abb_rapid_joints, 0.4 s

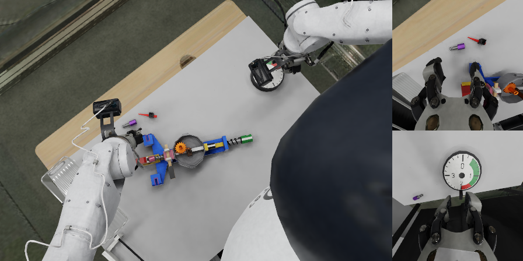R joints -35 -26 5 -92 -49 -33 50, 323 -351 84, 0 2 -100, 97 -23 0, 31. L joints 33 -61 1 -71 16 15 -30, 453 126 60, 35 -25 -90, -48 -87 5, 63. Camera 189 84 1082, 14 -12 -98, -63 -78 0
T_ROB_R: MoveAbsJ [-35.1,-25.9,4.6,-92.2,-49.0,-33.3,50.2], vmax, fine, tool0;
T_ROB_R: g_MoveTo 30.9;
T_ROB_L: MoveAbsJ [33.3,-60.6,1.2,-71.3,15.9,15.2,-30.4], vmax, fine, tool0;
T_ROB_L: g_MoveTo 62.7;

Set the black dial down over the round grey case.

T_ROB_R: MoveAbsJ [-34.9,-24.5,4.6,-89.6,-50.3,-35.1,47.9], vmax, fine, tool0;
T_ROB_R: g_MoveTo 31.4;
T_ROB_L: MoveAbsJ [34.0,-63.4,0.4,-69.4,15.0,20.1,-30.4], vmax, fine, tool0;
T_ROB_L: g_MoveTo 63.7;
